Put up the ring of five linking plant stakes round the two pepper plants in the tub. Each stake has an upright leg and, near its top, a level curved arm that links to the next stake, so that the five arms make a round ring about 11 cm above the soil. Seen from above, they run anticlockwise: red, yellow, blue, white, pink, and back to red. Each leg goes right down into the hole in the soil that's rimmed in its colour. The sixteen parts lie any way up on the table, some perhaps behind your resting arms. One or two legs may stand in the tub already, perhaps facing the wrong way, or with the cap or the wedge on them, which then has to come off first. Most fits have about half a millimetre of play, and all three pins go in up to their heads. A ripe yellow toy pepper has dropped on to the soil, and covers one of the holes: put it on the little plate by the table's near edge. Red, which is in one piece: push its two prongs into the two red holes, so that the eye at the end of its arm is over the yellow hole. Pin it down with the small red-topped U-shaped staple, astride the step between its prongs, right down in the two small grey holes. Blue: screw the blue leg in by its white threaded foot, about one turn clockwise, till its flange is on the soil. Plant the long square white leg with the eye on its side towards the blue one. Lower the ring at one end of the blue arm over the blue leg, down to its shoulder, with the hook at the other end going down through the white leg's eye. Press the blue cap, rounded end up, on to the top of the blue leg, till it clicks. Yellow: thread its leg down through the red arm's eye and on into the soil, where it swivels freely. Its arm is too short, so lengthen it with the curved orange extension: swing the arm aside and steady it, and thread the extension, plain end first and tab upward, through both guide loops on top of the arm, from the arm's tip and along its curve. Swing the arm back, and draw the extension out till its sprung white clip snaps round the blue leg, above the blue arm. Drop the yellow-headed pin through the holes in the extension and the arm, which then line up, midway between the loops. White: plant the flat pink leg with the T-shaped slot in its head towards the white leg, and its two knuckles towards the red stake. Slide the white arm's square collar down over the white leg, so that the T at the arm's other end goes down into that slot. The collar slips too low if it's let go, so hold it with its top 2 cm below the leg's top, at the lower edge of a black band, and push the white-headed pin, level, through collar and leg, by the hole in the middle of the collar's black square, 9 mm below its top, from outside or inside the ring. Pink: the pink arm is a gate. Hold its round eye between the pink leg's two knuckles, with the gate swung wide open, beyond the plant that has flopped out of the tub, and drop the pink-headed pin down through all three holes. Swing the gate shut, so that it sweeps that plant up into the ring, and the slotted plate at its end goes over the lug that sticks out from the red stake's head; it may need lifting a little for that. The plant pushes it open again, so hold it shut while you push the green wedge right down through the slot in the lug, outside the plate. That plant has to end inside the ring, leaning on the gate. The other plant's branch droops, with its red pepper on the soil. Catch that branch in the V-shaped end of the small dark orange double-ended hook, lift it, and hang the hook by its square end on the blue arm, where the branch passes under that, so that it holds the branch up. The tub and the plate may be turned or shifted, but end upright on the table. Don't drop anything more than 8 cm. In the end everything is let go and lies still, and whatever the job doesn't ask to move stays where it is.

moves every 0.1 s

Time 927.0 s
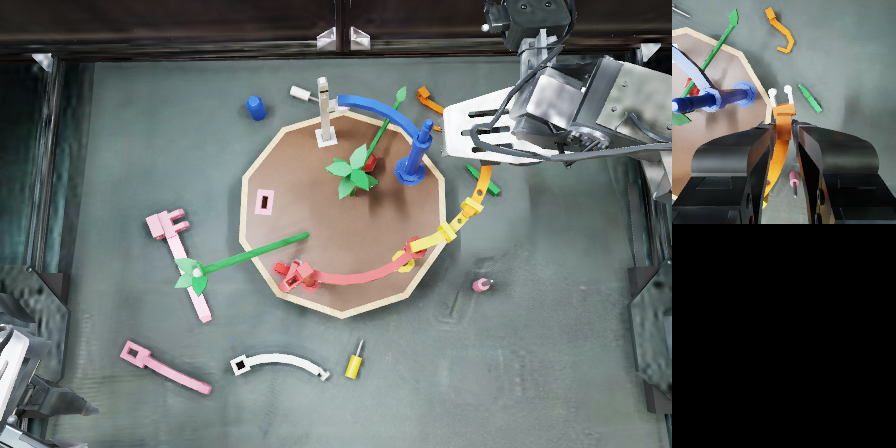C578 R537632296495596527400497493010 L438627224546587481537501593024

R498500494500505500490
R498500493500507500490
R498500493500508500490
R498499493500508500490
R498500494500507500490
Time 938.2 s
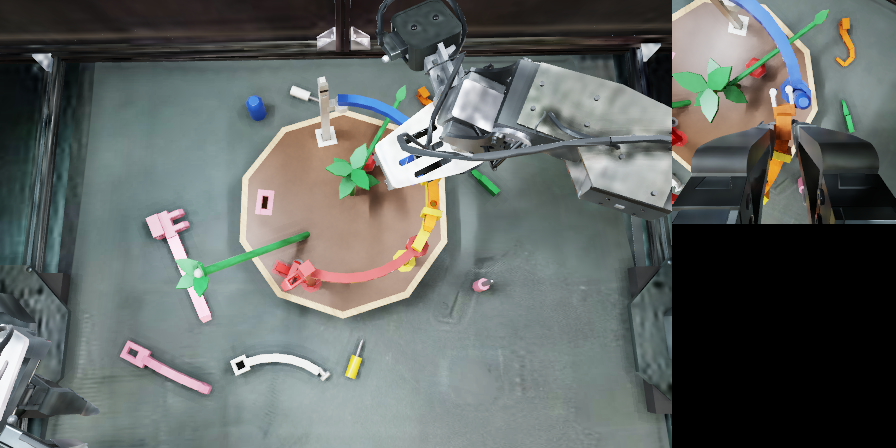C578 R520632293487596523409497458010 L438627224546587481537501593024

R506498511501503500490
R506498511
R506498511
R506498511
R506498511501503500490
R506498511501503500490
R504498507501503500490
R502498504502504499490
R503498501502506500490
R503498498501508499490
R504498496501508499490
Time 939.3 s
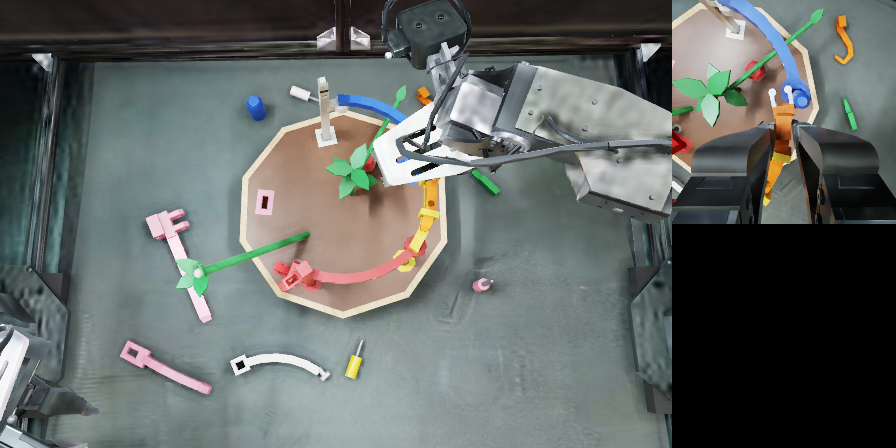C578 R520632293487596524407497464010 L438627224546587481537501593024

R504498495501508499490
R505498495501507499490
R505499494500507499490
R506499492500509499490
R508499491500511499490
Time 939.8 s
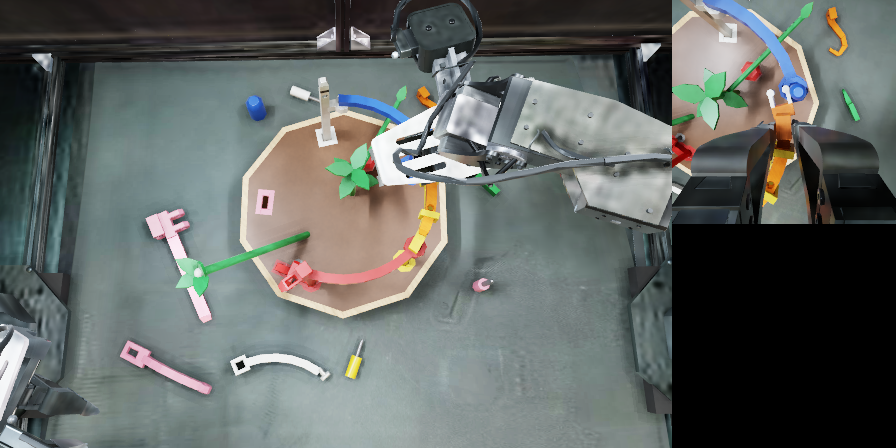C578 R521632292490596526403497475010 L438627224546587481537501593024

R509499491500510499490
R510499491499508499490
R511500494500506498490
R510499496500506499490
R508499497500503499490
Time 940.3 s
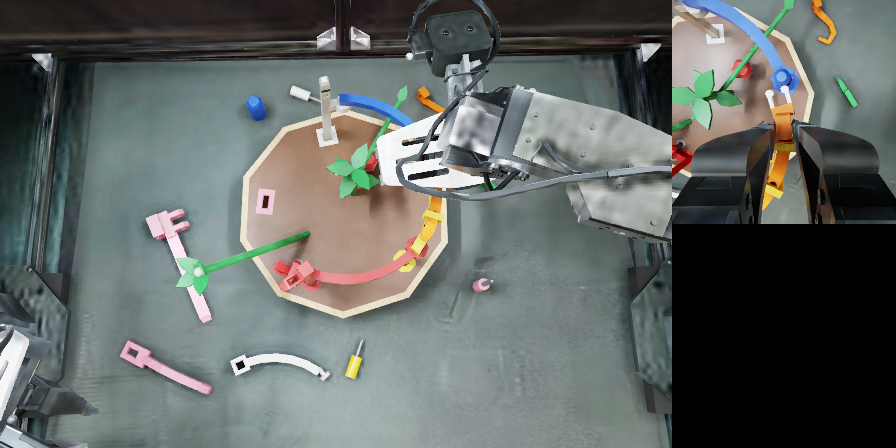C578 R523632290493596526401497485010 L438627224546587481537501593024

R505499498500500499490
R503498498500498500490
R503498499500497500490
R503498499
R503498498
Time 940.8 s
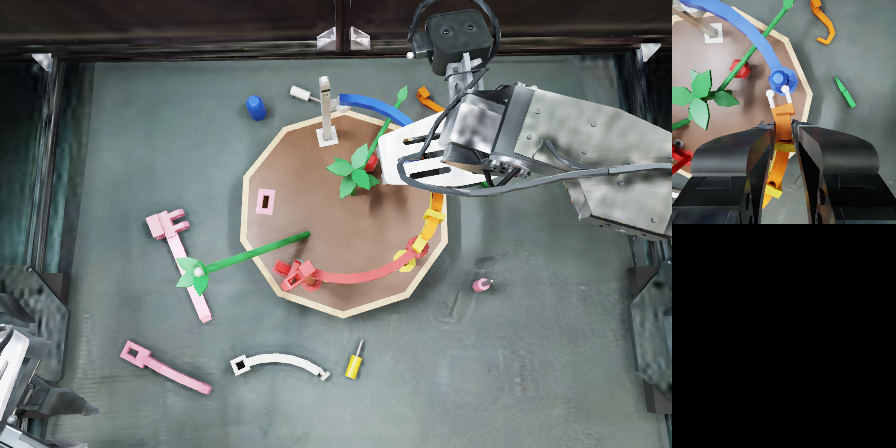C578 R523632291493596526401498484010 L438627224546587481537501593024

R503498498
R503498498
R503498498
R503498499
R503498498
R503498499
R503498498
R503498498
R503498498
R503498498
R503498498
R502498498
R503498498
R503498498
R503498498
R503498498
R503498498
R503498498
R503498498
R503498498
R503498498
R503498498
R503498498
R503498498
R503498498
R503498498
R502498498
R502499499
R501498498
R502498498500502500490
R502498499500504500490
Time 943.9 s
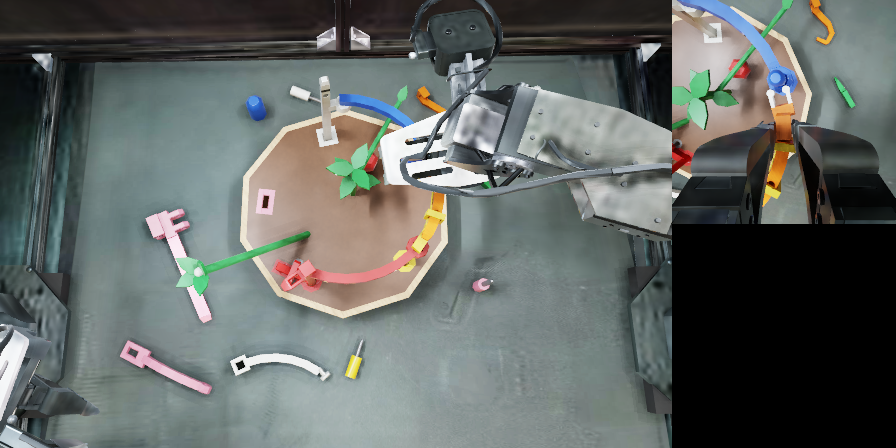C578 R524632291494596526401497485010 L438627224546587481537501593024

R502498499500505500490
R501498499501505500490
R500498498501504500490
R500498499
R499498499501499500490
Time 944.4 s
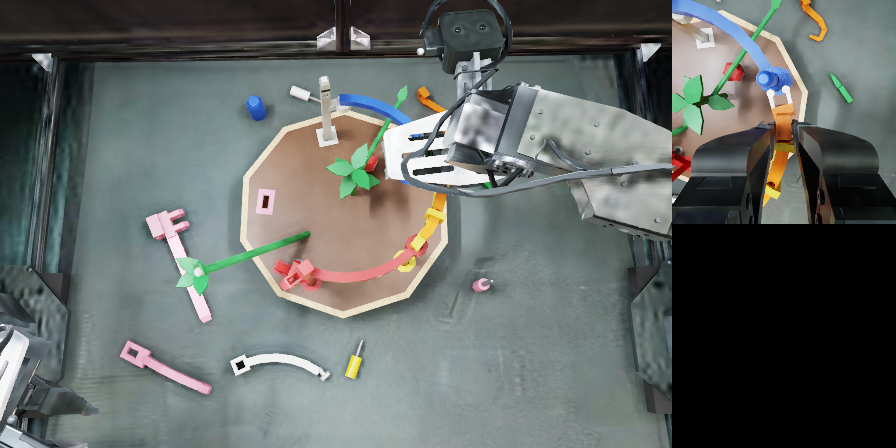C578 R525632291495597526400498491010 L438627224546587481537501593024

R498498500
R498498500501498500490
R498499500500497500490
R498498500
R498498500
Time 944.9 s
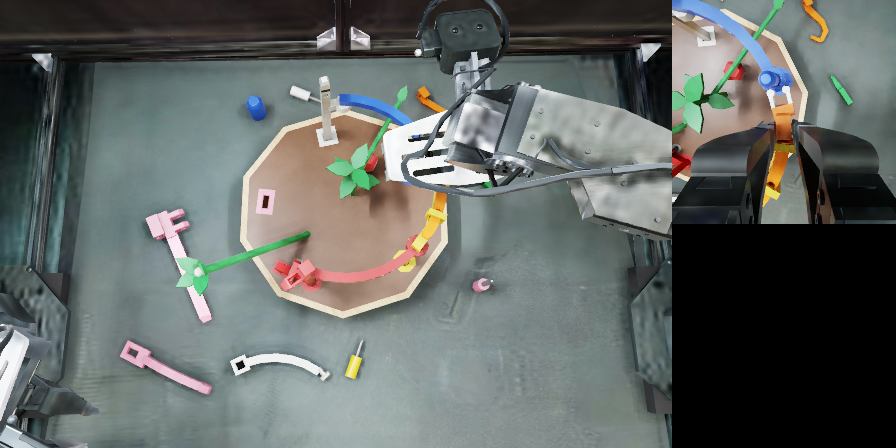C578 R524632291495597526401498488010 L438627224546587481537501593024

R499498500
R499497501
R498497500
R499498500
R499498500
R498497500
R499498501
R499498500
R498497500
R499498500
R499498501
R498497500
R499499500
R498497500
R498497500
R499498500
R499498500
R498498499
R498498499
R498498499
R498499499
R498499499
R498498499
R498498499
R498498499
R498499499
R498498499
R498499500
R498498501501498501490
R498497502501497501490
R498498503500497501490
R499498503500498500490
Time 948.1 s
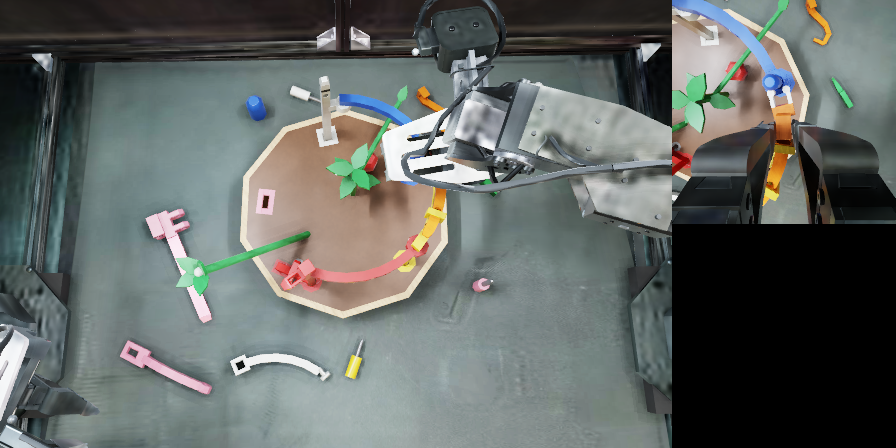C578 R524632291494596526401498485010 L438627224546587481537501593024

R500498504501498500490
R499498504501498500490
R499498504501497500490
R499498505500497500490
R499498506500497500490
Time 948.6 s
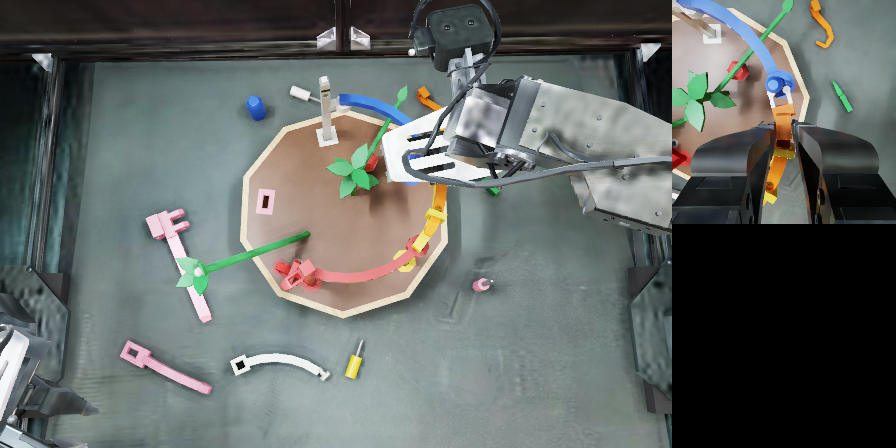C578 R524632292493596525402498481010 L438627224546587481537501593024

R499498506500498501490
R499498507501498501490
R499498507501497500490
R498497508501497501490
R498498509501497501490
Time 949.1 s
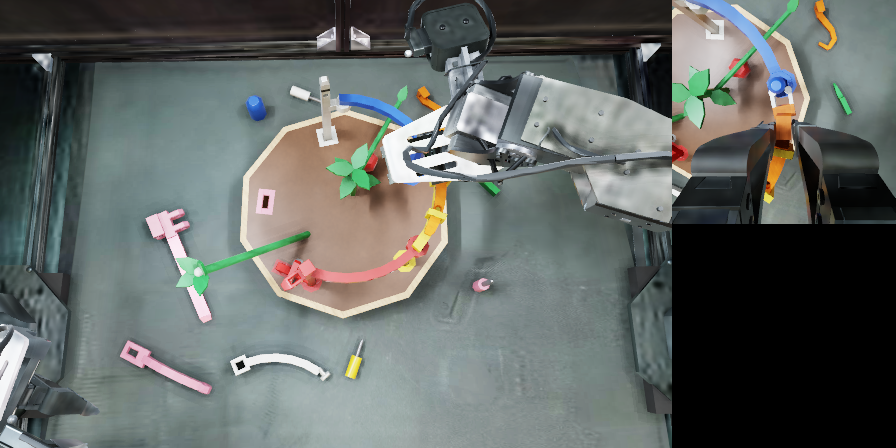C578 R524632292492597524403498476010 L438627224546587481537501593024

R498498510
R498498510501498501490
R497498510501497501490
R497498511502497501490
R497498510502497501490
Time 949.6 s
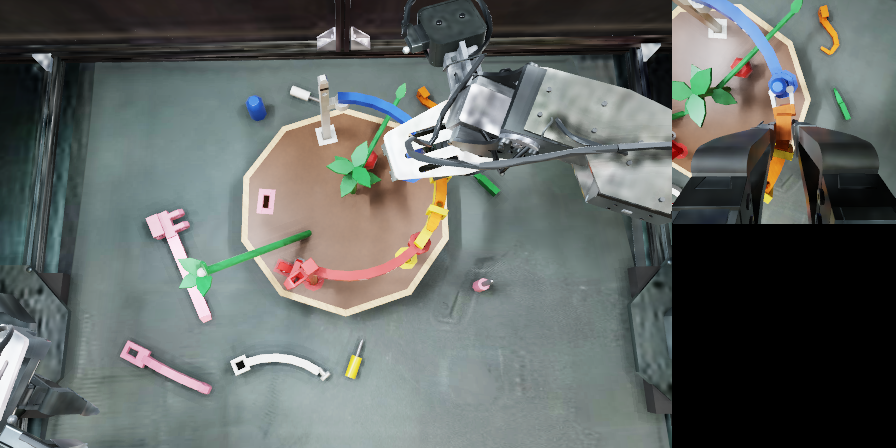C578 R524632293491597524404498472010 L438627224546587481537501593024

R497498508
R498498508
R497498507
R497498506
R497498505
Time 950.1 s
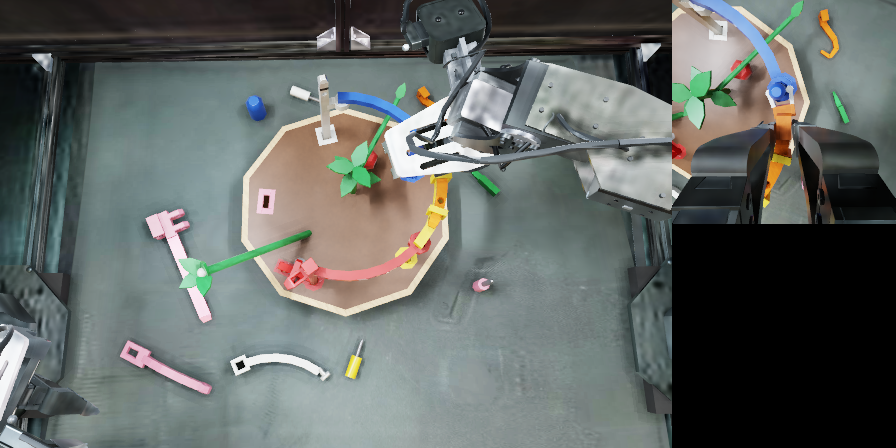C578 R524632294490596525405498470010 L438627224546587481537501593024

R497498505
R497498505
R497498505
R497498505
R497499505
R497498505
R497498505
R497499505
R496498504
R497499504
R497499505
R497498504
R497499504
R497499504
R497499504
R497499504
R497499504
R497499504
R497499504
R497499504
R497499506501497500490
R497498507501494500490
R496499508500494501490
R496499508500495501490
R496499507500496500490
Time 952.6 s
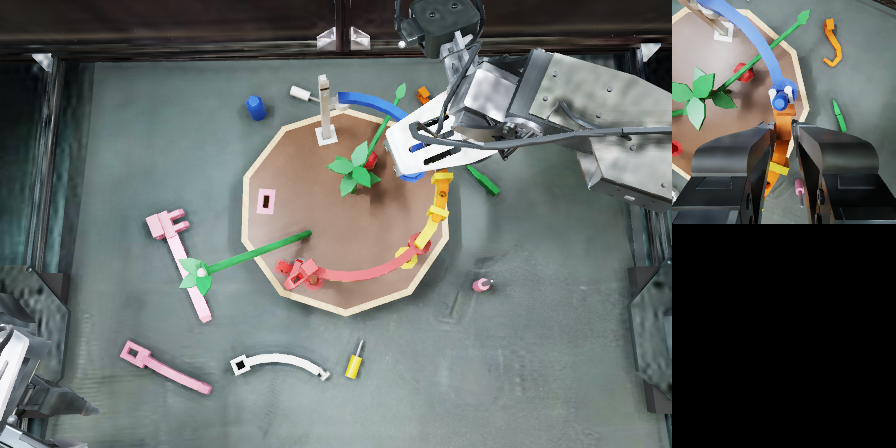C578 R523632296488596524407498463010 L438627224546587481537501593024

R496498507501496500490
R496498508501496500490
R496498508501497500490
R497499508
R496499506
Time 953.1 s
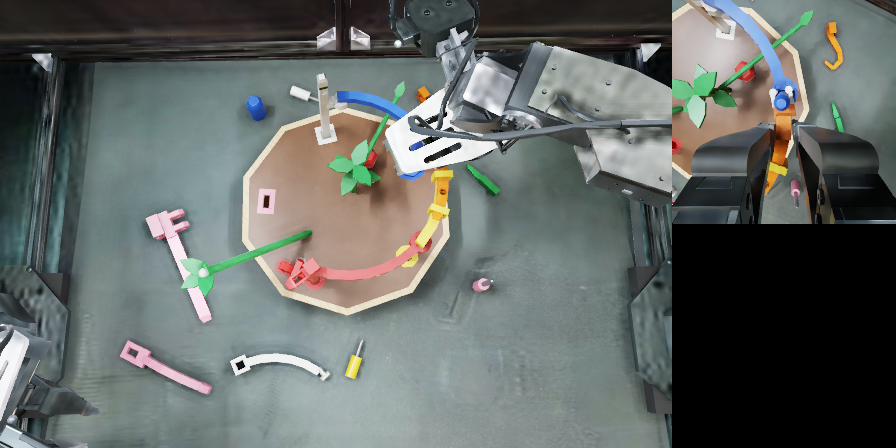C578 R523632296488596524409498460010 L438627224546587481537501593024

R497499506
R497499506
R496499506
R497499506
R497499506
R497499506
R496499506
R496499506
R497499506
R496499506
R497499506
R496499506
R496499506
R496499506
R497499506
R496499506
R496499506
R496499506
R497499506
R496499506
R496499506
R496499506
R496499506
R498499503
R499499500
R499499500500500501514
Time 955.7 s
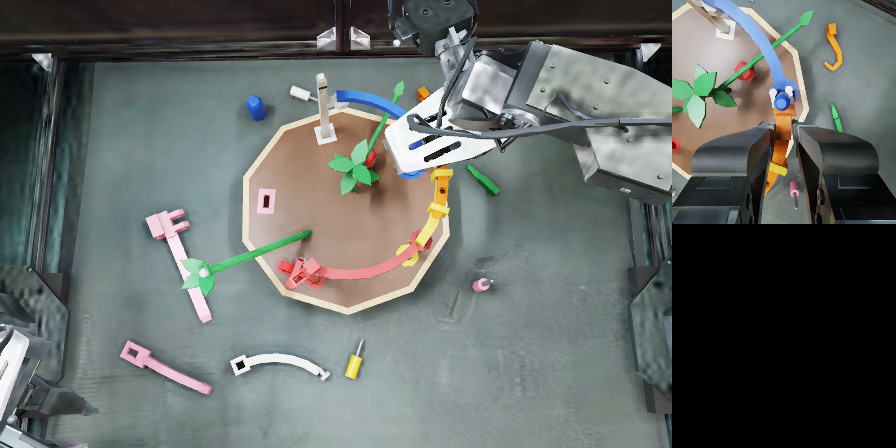C578 R523632297488596524409499459011 L438627224546587481537501593024

R499499500500500501511
R499499500500501501508
R498500497
R497500494
R497500494
R497500494
R497500494
R497500494
R497500494
R497500494
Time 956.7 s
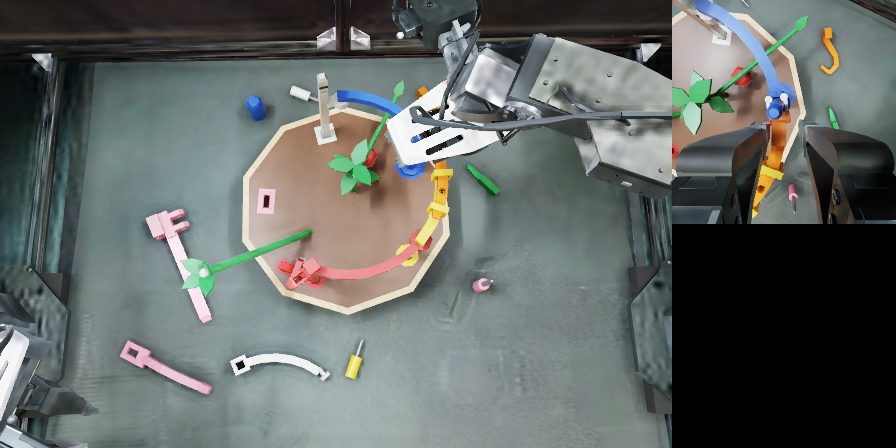C578 R523632298488596524408499460020 L438627224546587481537501593024

R498500495
R498500495
R498500495
R498500495
R498500495
R498500495
R498500495
R498500496
R499500498
hold
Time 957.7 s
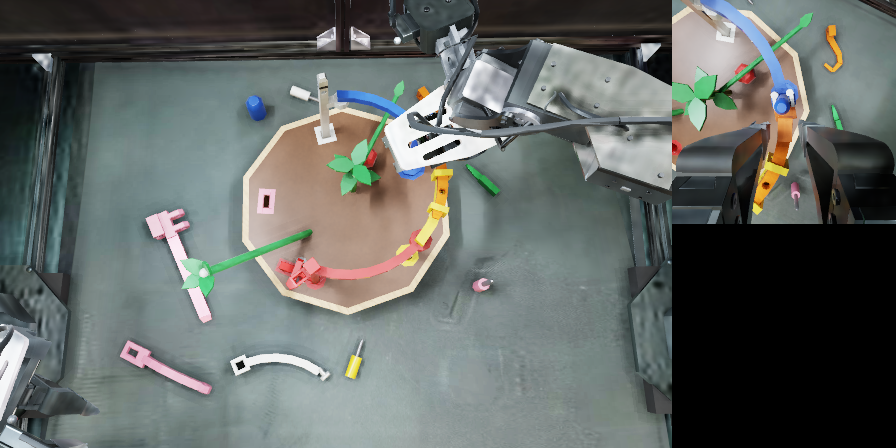C578 R523632297488596524408498460020 L438627224546587481537501593024

hold
R501492499
R502484498
R501477497
R500473496
R500473496
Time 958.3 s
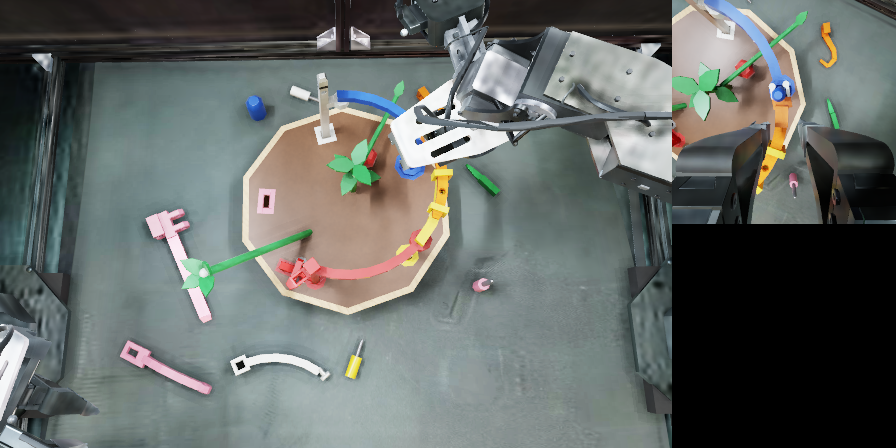C578 R524627296489597523408499460020 L438627224546587481537501593024

R500473497
R498465495
R496459493
R493461487501492498500
R491466482500485495500
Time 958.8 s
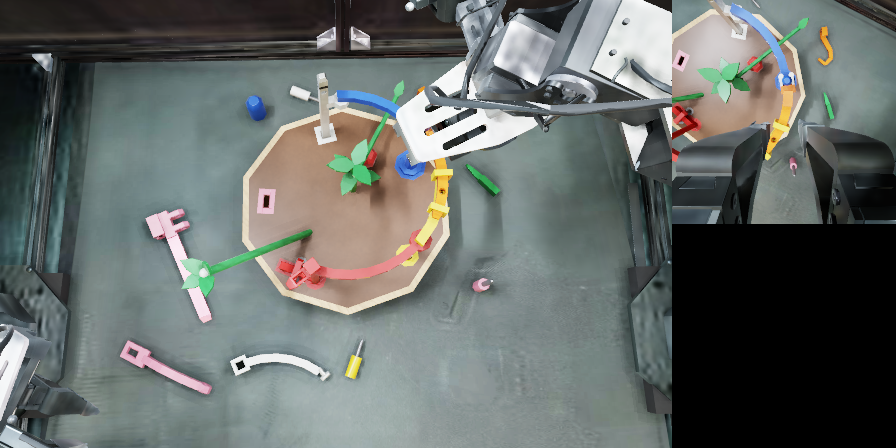C578 R524613292489597523410500456020 L438627224546587481537501593024

R489474480500480493500
R490484481500479492500
R489489480500479492500
R489491480500479492500
R489493480501479491500
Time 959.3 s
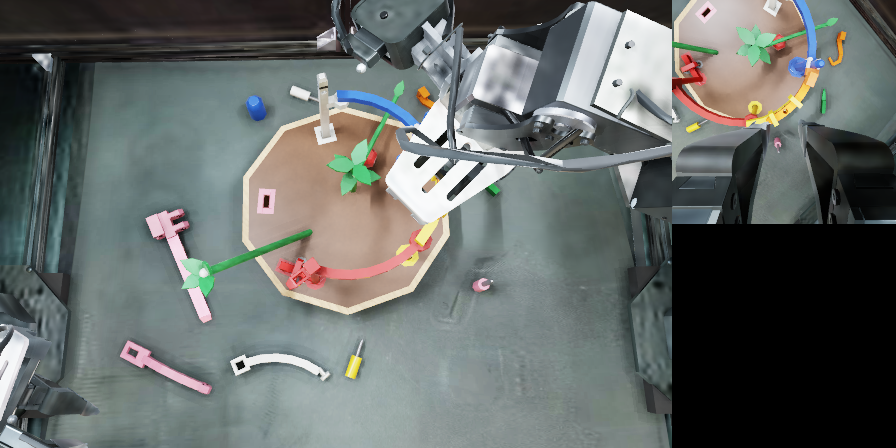C578 R520606282493598521429510430020 L438627224546587481537501593024

R489494479501479491500
R488495478500479491500
R488496478500479491500
R489499480500479491508
R489501479500479492508
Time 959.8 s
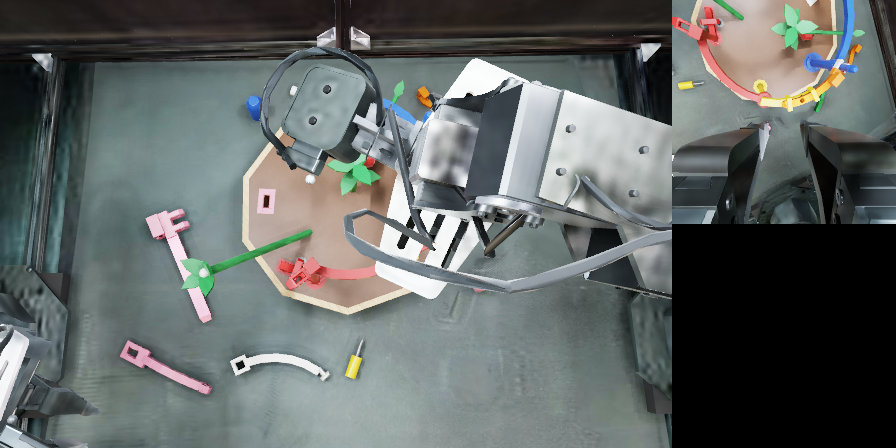C578 R516604272499598520458518411025 L438627224546587481537501593024

R489504479500479492505
R488506479501479492500
R489508480501479491500
R489509480500479491500
R490512480500479492500
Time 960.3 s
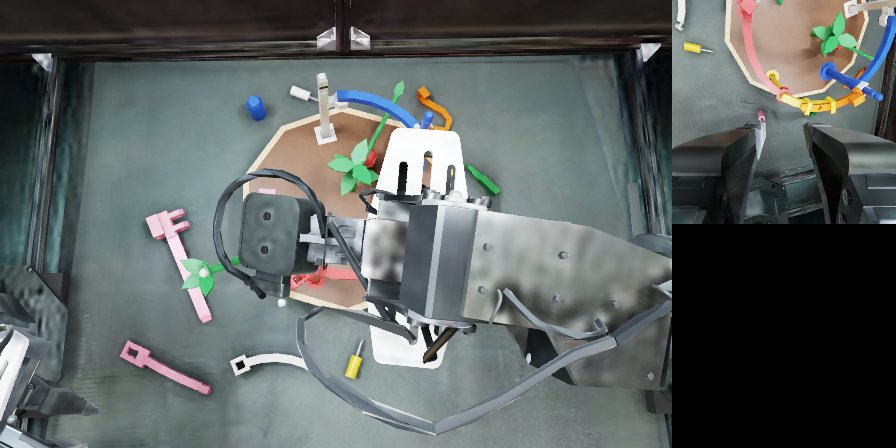C578 R512607263505597522492522403028 L438627224546587481537501593024

R490514480500480492500
R489517479500479492500
R489518480500479491500
R490521480501479491500
R490523479501479492500
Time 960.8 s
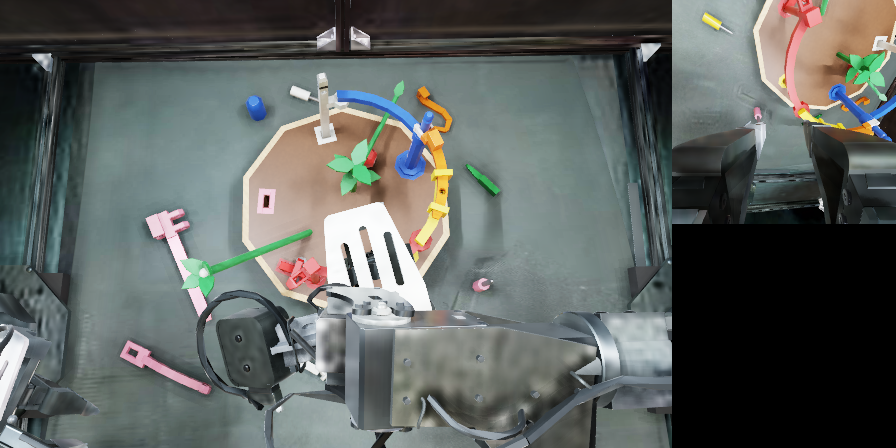C578 R509615254510596525526522406028 L438627224546587481537501593024

R489526479500479492500
R491531478500479491500
R491536479500479490500
R492538478501479490500
R495527486501486493500
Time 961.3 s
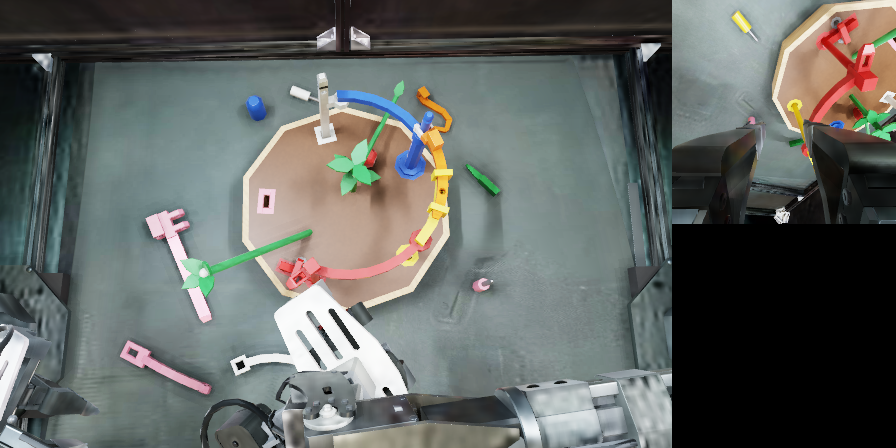C578 R504627244511595529556518419028 L438627224546587481537501593024

R496527486501487493500
R495532486500485492500
R496528489500487493500
R496530485500485493500
R495533485501483492500
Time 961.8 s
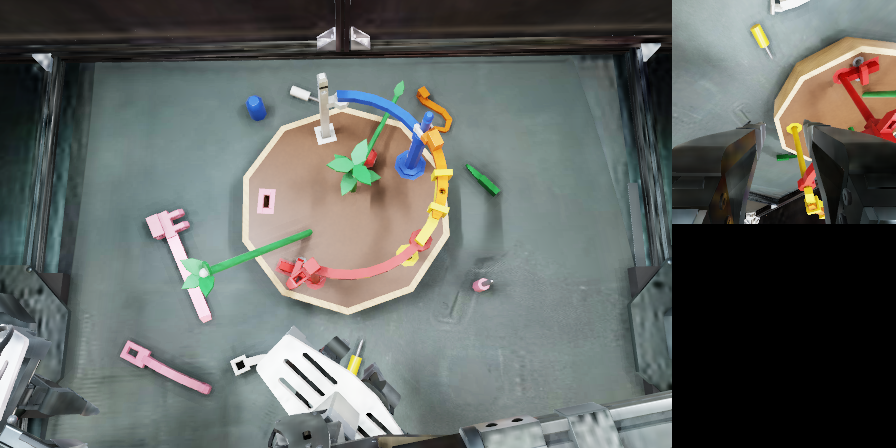C578 R501638239513594532573513433028 L438627224546587481537501593024

R497527488501487493500
R498529487500486493500
R497533487500484492500
R498528491500487493500
R499529491501488493500
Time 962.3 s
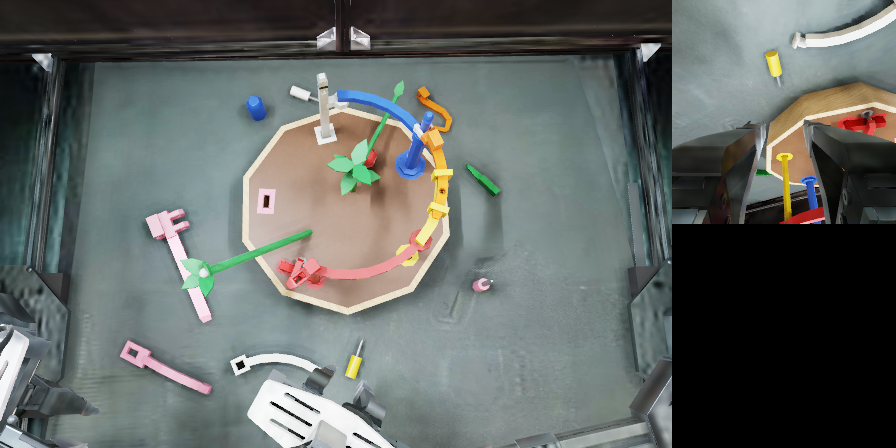C578 R499650233513592536586507450028 L438627224546587481537501593024

R499528492501488494500
R500531492501488494500
R500521494500492496500
R502518498500496497500
R503517501500498497500
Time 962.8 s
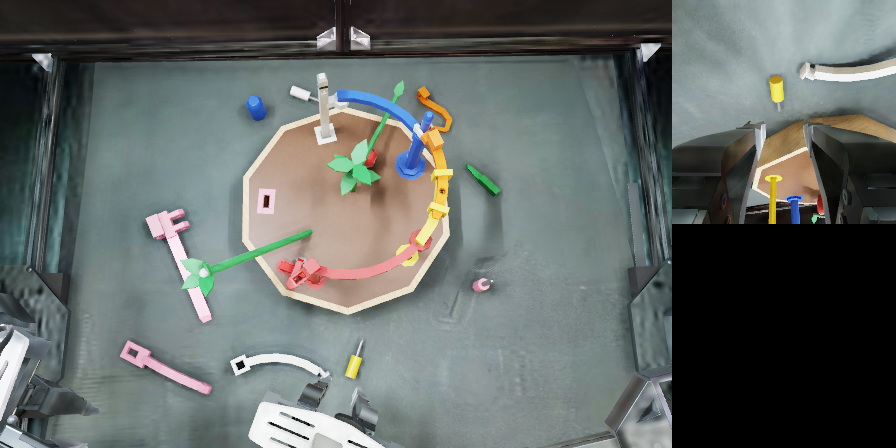C578 R498659230513592538592503461028 L438627224546587481537501593024

R504517502
R504515502
R503513502
R503512502
R503512502
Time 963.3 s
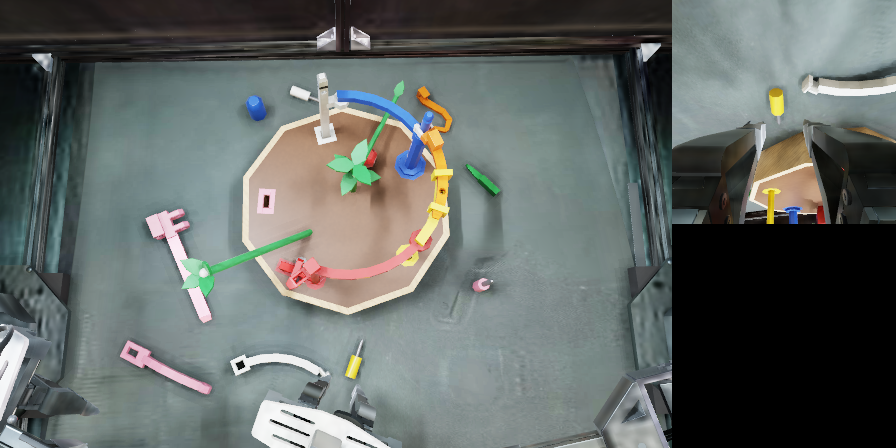C578 R498664230513592538592502462028 L438627224546587481537501593024

R504511502
R504510502
R503507502
R504504502
R504503502
